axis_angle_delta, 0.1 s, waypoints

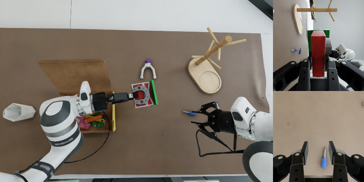R 444 -263 154, 9 51 -86, 99 -14 2, 40. L 528 -6 189, 18 -98 -7, 2 -6 100, 28. Camera 462 0 751, 15 -2 -99, 1 -100 2

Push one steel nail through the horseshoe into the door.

right position: 0.5 -5.1 -6.5; rotation: 0.91 -0.16 -0.39 10.0
left position: -0.1 -0.1 0.0; rotation: 0.04 -0.80 -0.60 0.5; gripper: 0.0
